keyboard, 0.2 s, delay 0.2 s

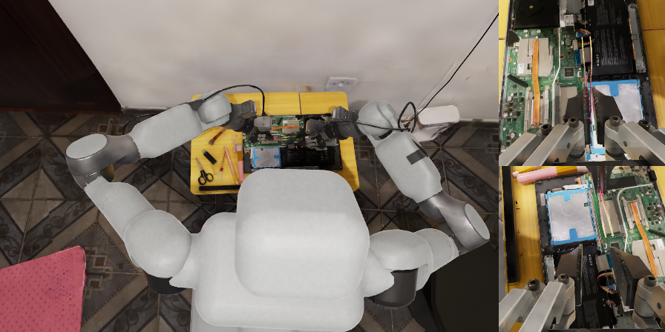R 162 1154 455, -60 79 10, 14 -2 99, 27. L 75 1185 475, 57 82 2, 4 -1 -100, 4. Camera 1285, 0 95 30, 100 0 0

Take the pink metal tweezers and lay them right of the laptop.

R> a6 f1 w4 q2 x1 L> x4
